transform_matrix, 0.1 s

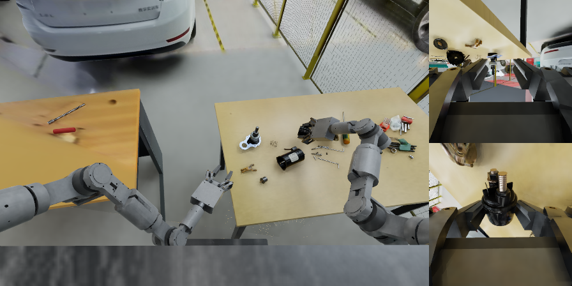R 731 -445 64, 56 15 -81, -79 38 -48, 50. L 507 -47 75, 83 -45 -34, 47 88 0, 45. Base. Camera 108 -1 869, 57 0 -82, 0 -100 0
right matrix: -0.232 -0.793 0.564 0.731 -0.915 0.375 0.151 -0.445 -0.331 -0.481 -0.812 0.064; gripper: 0.050
left matrix: -0.294 0.474 0.830 0.507 0.162 0.880 -0.446 -0.047 -0.942 0.003 -0.335 0.075; gripper: 0.045
base: 0.000 0.000 0.000

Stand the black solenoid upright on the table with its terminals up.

right matrix: -0.142 -0.795 0.589 0.737 -0.958 0.259 0.118 -0.442 -0.247 -0.548 -0.799 0.063; gripper: 0.010
left matrix: -0.294 0.475 0.830 0.507 0.162 0.880 -0.446 -0.048 -0.942 0.004 -0.335 0.075; gripper: 0.046
